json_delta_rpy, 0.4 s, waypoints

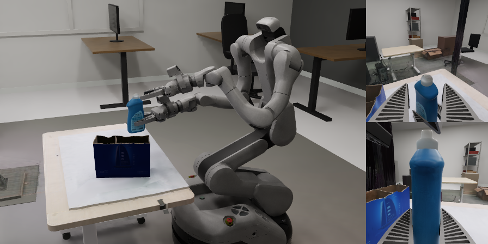R 519 -107 166, 98 17 -14, 17 -99 0, 56. L 466 -87 303, 83 -46 -32, -49 -87 0, 74. Base. Camera 941 1645 817, -34 -88 -34, -93 36 0

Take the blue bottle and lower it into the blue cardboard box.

{"right": {"position": {"x": 0.2, "y": 0.7, "z": -0.1}, "grip": 0.13}, "left": {"position": {"x": 37.5, "y": -20.9, "z": -10.4}, "rotation": {"roll": 0.0, "pitch": 0.1, "yaw": -0.5}, "grip": 0.61}, "base": {"forward": -0.1, "left": -0.3, "turn_left": 0.0}}
